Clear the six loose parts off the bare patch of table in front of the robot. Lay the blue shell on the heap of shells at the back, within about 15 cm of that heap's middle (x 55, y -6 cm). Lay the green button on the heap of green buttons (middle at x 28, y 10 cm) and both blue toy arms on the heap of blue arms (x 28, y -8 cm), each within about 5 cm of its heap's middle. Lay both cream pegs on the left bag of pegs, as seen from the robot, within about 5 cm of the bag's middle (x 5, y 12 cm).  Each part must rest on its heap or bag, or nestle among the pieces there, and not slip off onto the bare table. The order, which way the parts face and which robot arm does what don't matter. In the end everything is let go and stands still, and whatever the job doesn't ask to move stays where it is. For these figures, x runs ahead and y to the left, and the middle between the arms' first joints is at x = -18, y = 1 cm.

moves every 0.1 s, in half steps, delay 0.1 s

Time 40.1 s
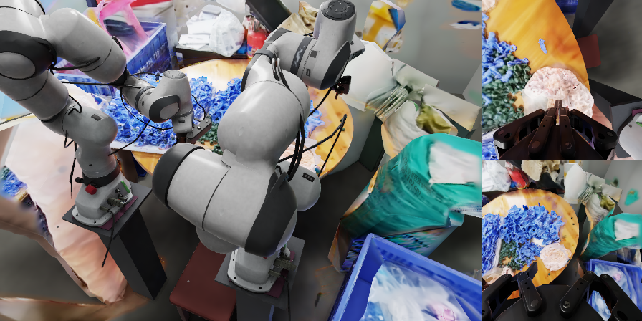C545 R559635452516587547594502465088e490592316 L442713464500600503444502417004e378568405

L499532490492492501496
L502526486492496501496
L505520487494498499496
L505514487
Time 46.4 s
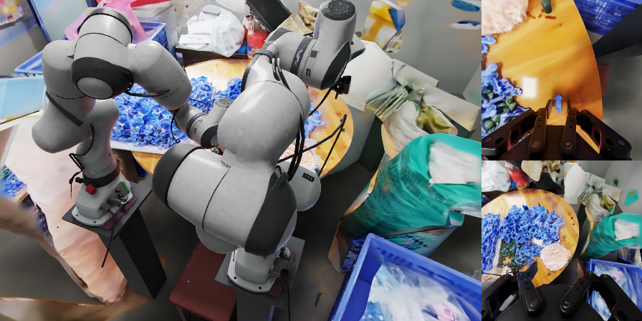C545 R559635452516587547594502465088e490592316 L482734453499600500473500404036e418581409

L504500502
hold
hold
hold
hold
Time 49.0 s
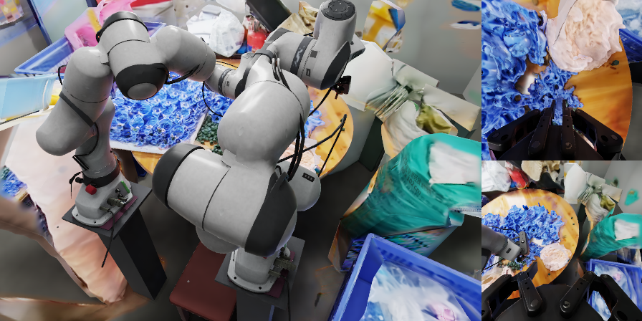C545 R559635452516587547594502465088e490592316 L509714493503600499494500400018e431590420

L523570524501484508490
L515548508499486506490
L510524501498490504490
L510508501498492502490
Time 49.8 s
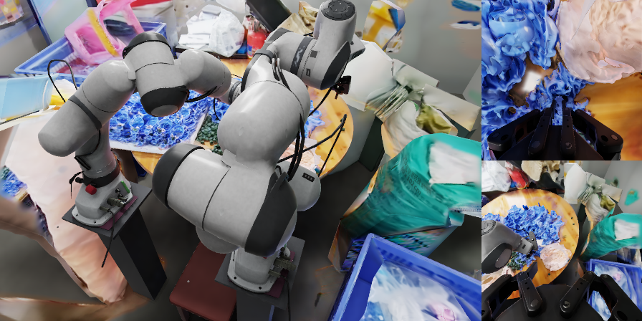C545 R559635452516587547594502465088e490592316 L513728498500600500500500400018e441602422

L502492500498494502490
L502492500498494502490
L500494498
L498496498
L498496500
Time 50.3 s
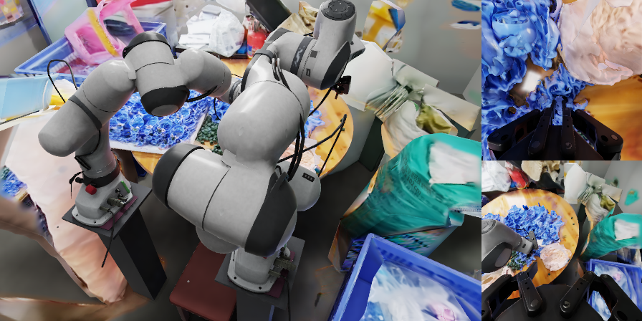C545 R559635452516587547594502465088e490592316 L513727498500600500502500400018e441602423

L496498500
L496498502
L496498502
L496498502
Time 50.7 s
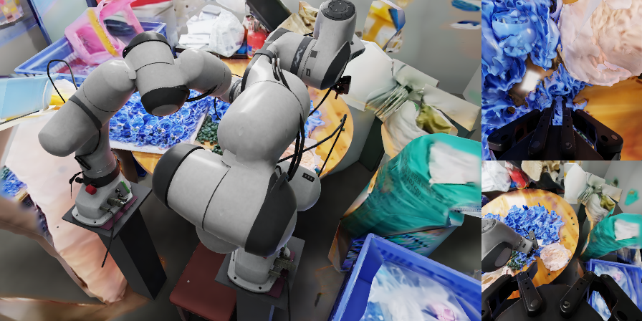C545 R559635452516587547594502465088e490592316 L513727497500600499503499400018e441602423

L496498502
hold
hold
hold
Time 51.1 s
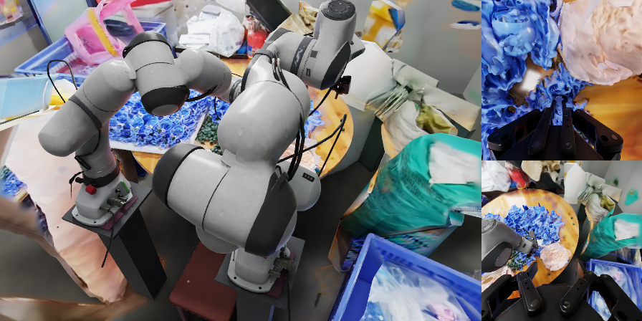C545 R559635452516587547594502465088e490592316 L513727498499600499502499400018e441602423

hold
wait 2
L500500498500500500518
L500498498500500500518
L500478498500500500518
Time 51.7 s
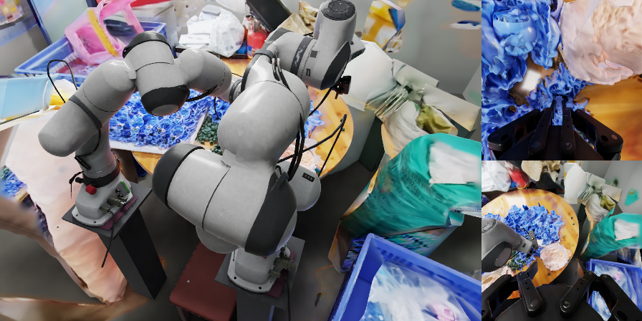C545 R559635452516587547594502465088e490592316 L513727498499600499502499400025e441602423

L502458498500500500511
L509428475500502498500
L518404448500504498500
L532416396498510498500
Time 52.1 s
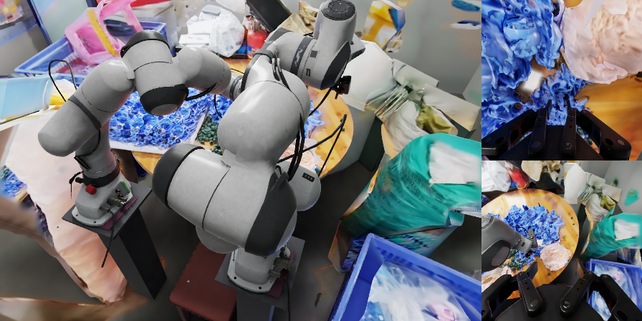C545 R559635452516587547594502465088e490592316 L514720497498600501502501400036e439600420

L541440354498514496500
L545472330498518498500
L540496324498520498500
L536508329498520500500
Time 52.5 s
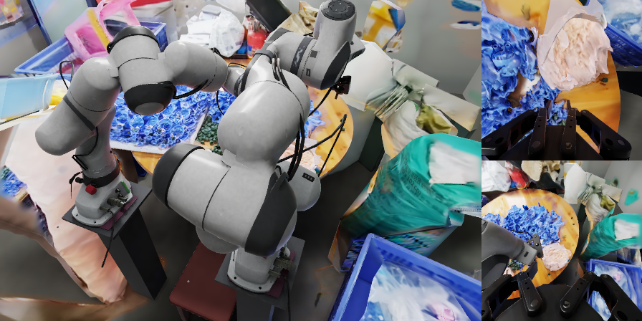C545 R559635452516587547594502465088e490592316 L522712479499600501494501400036e435596414

L537512333498520500500e480504436
L535524353498518498500e489514443
L535536371498514498500
L528556414498508498500
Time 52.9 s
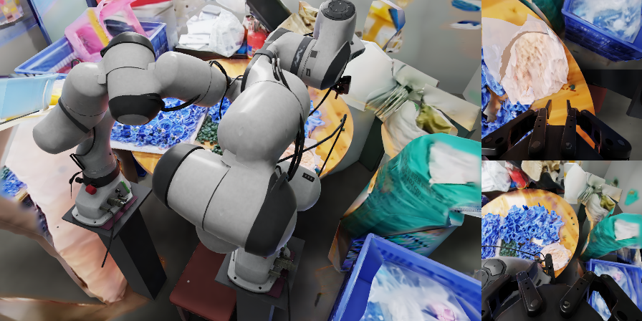C545 R559635452516587547594502465088e490592316 L528714451498600501482500402036e432597403

L522570451
L518558484
L518538498499500494500
L522520501499500492500
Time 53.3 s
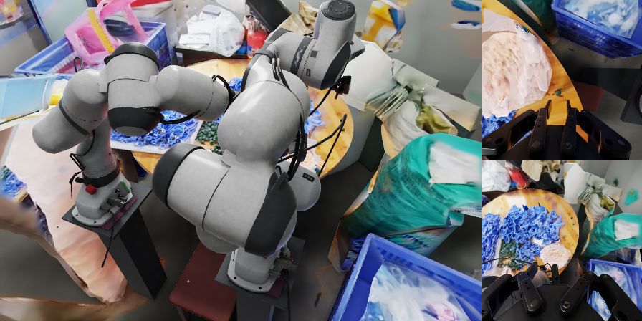C545 R559635452516587547594502465088e490592316 L528721444496600501481500402036e433600400

L524510499497500490500
L524506497497500490500
L522508497497500490500
L516508498497500492500
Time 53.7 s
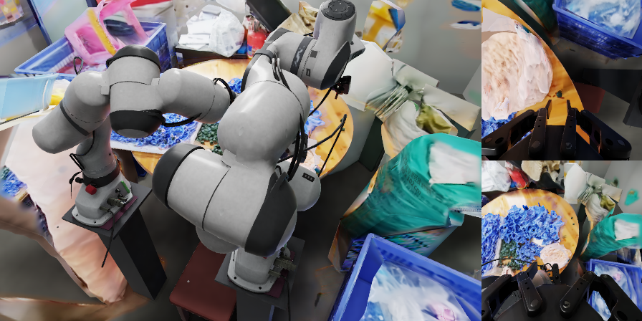C545 R559635452516587547594502465088e490592316 L529722445497600501481501402036e434601400

L510506499
L504504500
hold
hold
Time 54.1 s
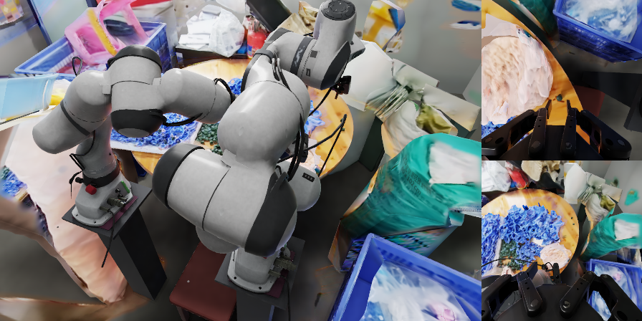C545 R559635452516587547594502465088e490592316 L531723444500600500481500402036e434601400

hold
hold
L496518502
L496536504
L495550505
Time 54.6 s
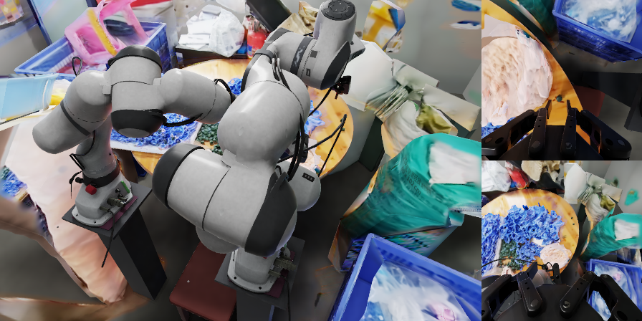C545 R559635452516587547594502465088e490592316 L531724444500600500481500402036e435602400

L495556507
L497548506
L498538504
L502520502
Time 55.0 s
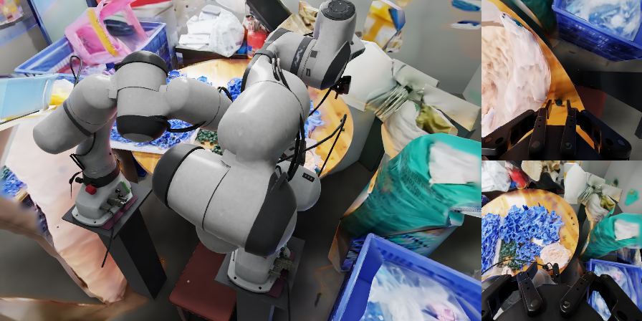C545 R559635452516587547594502465088e490592316 L530732445500600500481500402036e437605400

L506508499
L506498499
L506496499
L506498499
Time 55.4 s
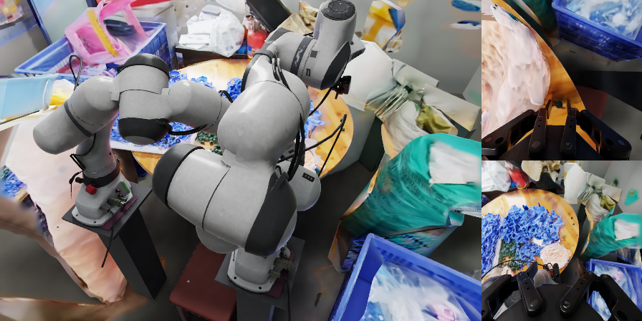C545 R559635452516587547594502465088e490592316 L530734445500600500481500402036e438606400

L504498500
hold
hold
hold
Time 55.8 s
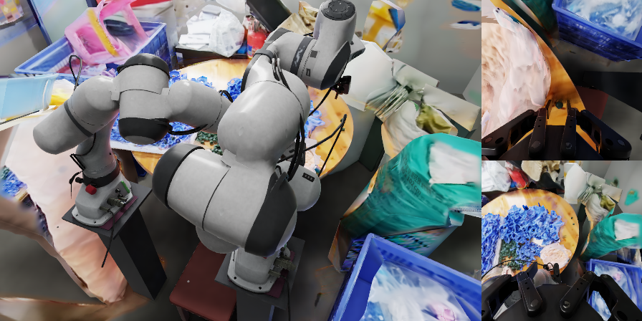C545 R559635452516587547594502465088e490592316 L531733445500600500481500402036e438606400

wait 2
L500500500500500502464
L500500500500500502464
L498498500500500502467
L498498500500500502476
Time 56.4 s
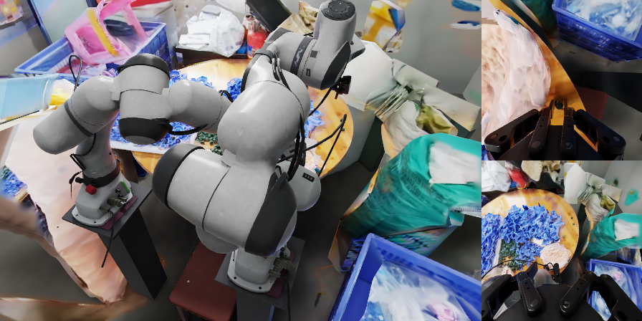C545 R559635452516587547594502465088e490592316 L531733445500600500481500402020e438607400

L496476500500500502485
L496454500500500502485
L487410510500500502485
L474372519
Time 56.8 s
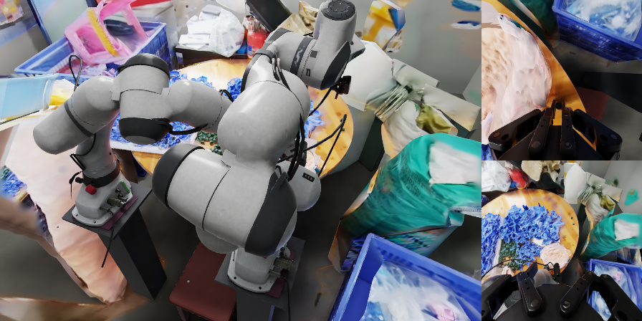C545 R559635452516587547594502465088e490592316 L532732446501600500481500402015e437606400

L438370552
L399386580
L361432607496498504490
L341468617495500505490e444420535
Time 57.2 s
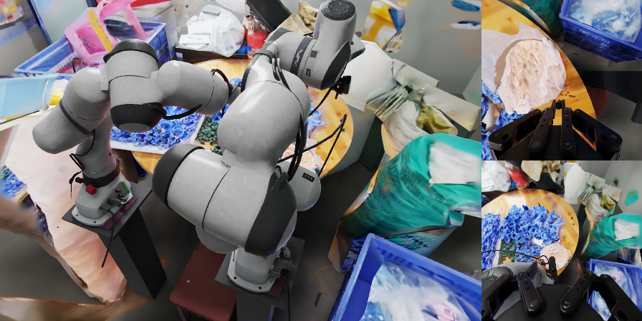C545 R559635452516587547594502465088e490592316 L529715456502600502481503402015e433598403

L337490620495500505490e450432536
L343498621
L353500618
L359500619
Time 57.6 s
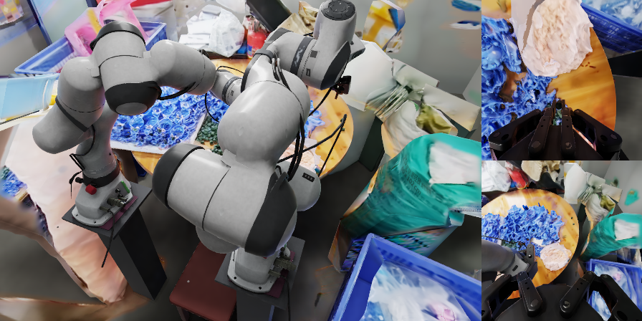C545 R559635452516587547594502465088e490592316 L508713478498600501482501402015e428590409

L361500619
L363500621
L367500618
L371500616
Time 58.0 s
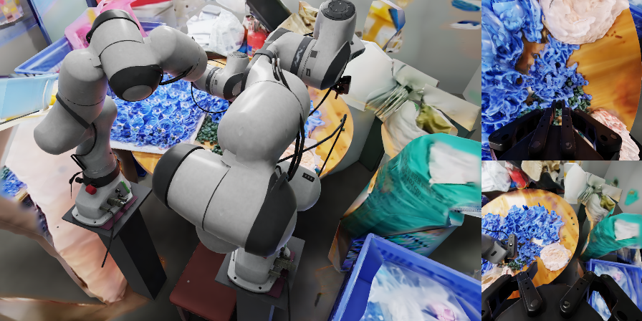C545 R559635452516587547594502465088e490592316 L489713499498600501482501402015e427586417

L387516598e494490555
L401532584e506502550
L430552553
L453570530
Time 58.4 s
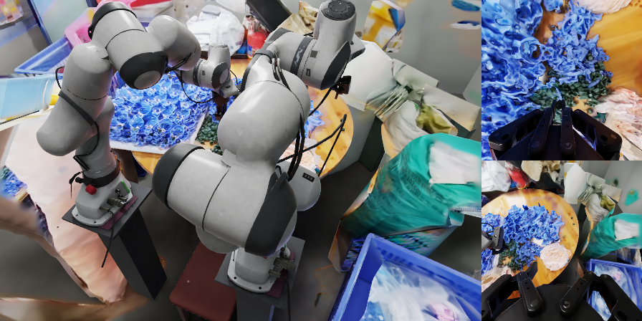C545 R559635452516587547594502465088e490592316 L472715517499600499482499402015e427586426

L475568511
L484560502
L490544499
L494530501
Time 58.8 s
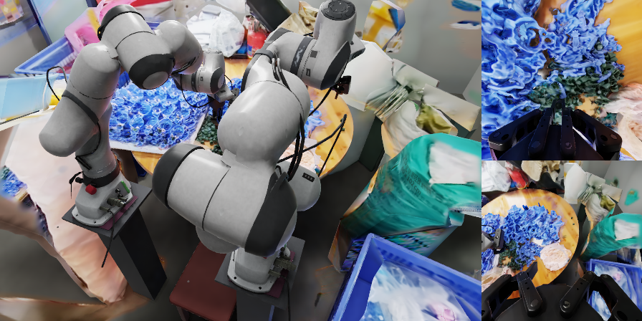C545 R559635452516587547594502465088e490592316 L469723519500600498482498402015e430588430

L494518503
L495510505
L496506504
L496504504
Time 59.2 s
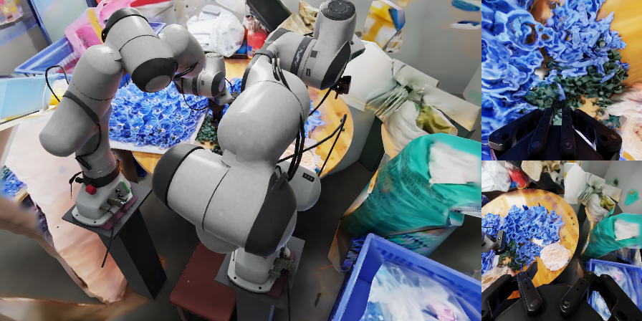C545 R559635452516587547594502465088e490592316 L468725519499600499481498402015e432590430

L496504502
L496504500
L494504499
L494504499
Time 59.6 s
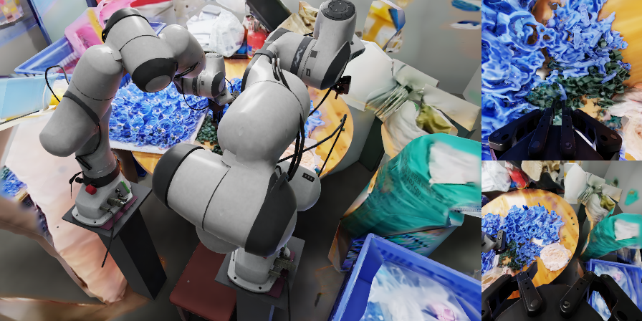C545 R559635452516587547594502465088e490592316 L469726519500600500481500402015e432590430

L494502497
L496502496
L498500496
hold
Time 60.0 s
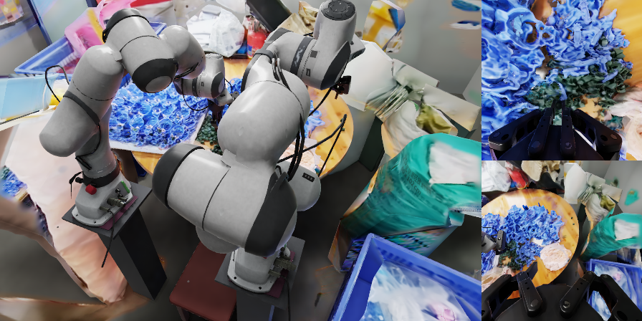C545 R559635452516587547594502465088e490592316 L468726519499600500481500402015e432590430

hold
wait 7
L500498498500500500521
L500496498500500500521
L500474498500500500520
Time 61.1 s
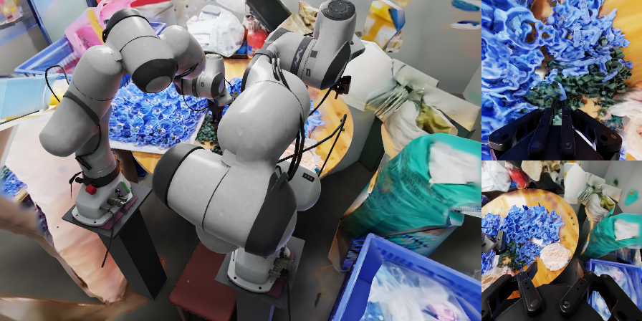C545 R559635452516587547594502465088e490592316 L468726519499600500481500402019e432590430

L500452500500500500512
L493410491
L486376482
L477358456494498501500
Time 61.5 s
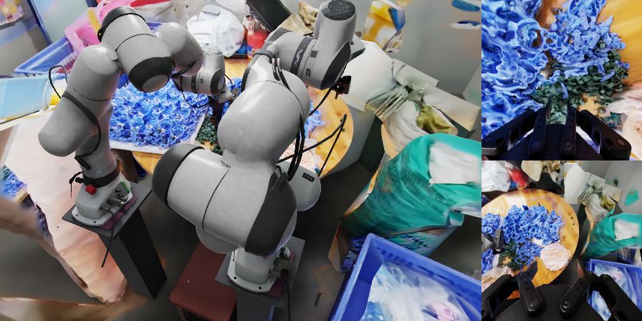C545 R559635452516587547594502465088e490592316 L469720521500600503480503402036e429587427

L470356435492496501500
L465382426490496501500
L465410424490496501500
L471450445490496503500
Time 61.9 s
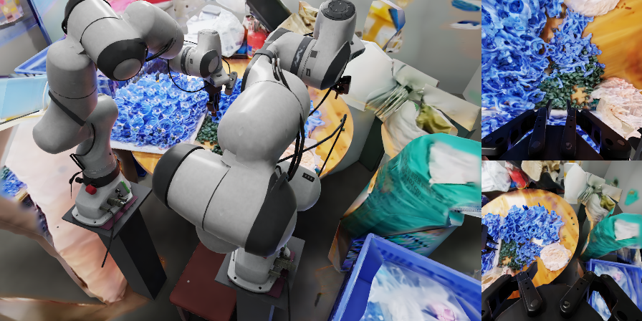C545 R559635452516587547594502465088e490592316 L467699515501600503479503402036e415577421

L476476467493496505500
L480490486497496506500
L484492498499496508500e503502490
L486490502499496508500
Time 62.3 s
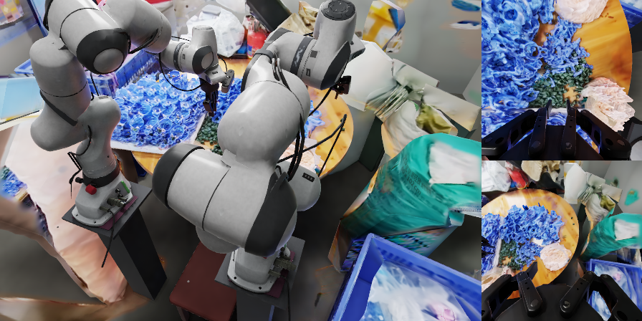C545 R559635452516587547594502465088e490592316 L465696509503600500479501402036e408573419

L488488503501496508500
L491486505501496508500
L495488507501498506500
L499490506
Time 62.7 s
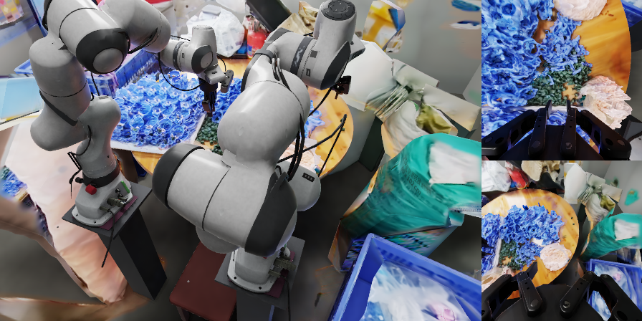C545 R559635452516587547594502465088e490592316 L464695509501600499480499402036e407573419

L500494504
L500498504
hold
hold
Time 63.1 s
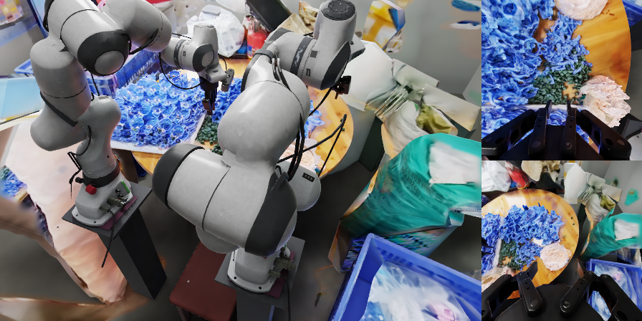C545 R559635452516587547594502465088e490592316 L464694509499600500481499402036e408573418

hold
hold
hold
hold
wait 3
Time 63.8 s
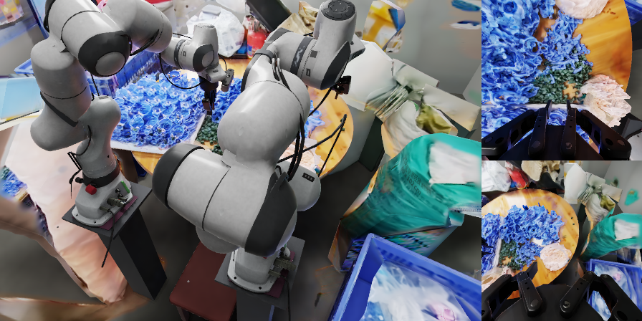C545 R559635452516587547594502465088e490592316 L463694510499600500481500402036e408573418

hold
L504500498
hold
hold
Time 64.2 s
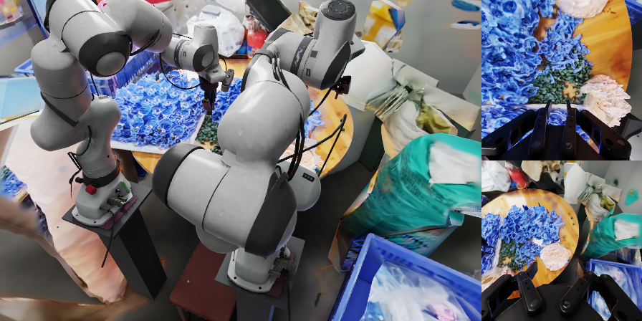C545 R559635452516587547594502465088e490592316 L463694509499600500481500402036e409573418

hold
hold
hold
hold
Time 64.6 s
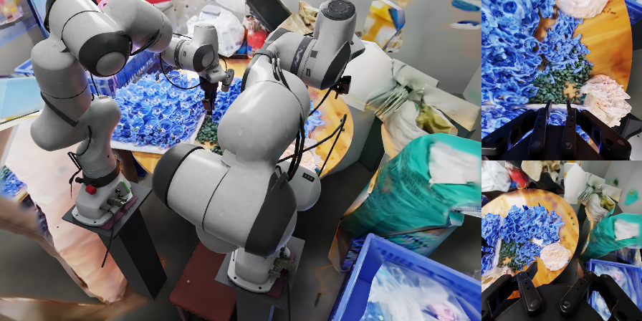C545 R559635452516587547594502465088e490592316 L463694509499600500481500402036e409573418

done
